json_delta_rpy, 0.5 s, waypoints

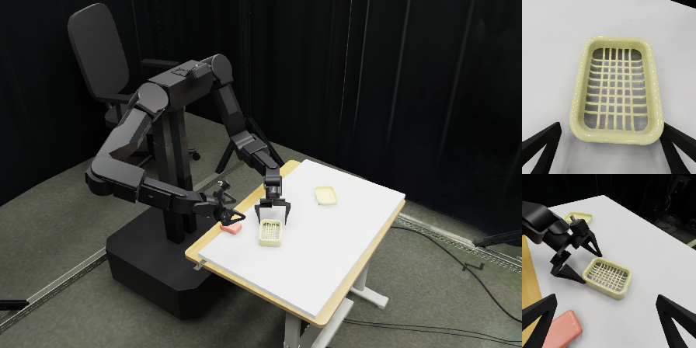R 448 -250 174, 52 74 -42, 82 -57 0, 98. L 498 -92 24, 41 -63 -66, -84 -54 -1, 98. Camera 1246 -1299 1225, -46 69 -56, 83 55 0

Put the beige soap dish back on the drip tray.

{"right": {"position": {"x": -7.9, "y": 8.3, "z": -13.4}, "rotation": {"roll": -4.3, "pitch": 7.0, "yaw": -6.4}, "grip": 1.00}, "left": {"position": {"x": 4.7, "y": -28.7, "z": -1.6}, "rotation": {"roll": -0.4, "pitch": 0.4, "yaw": 0.0}, "grip": 0.91}}
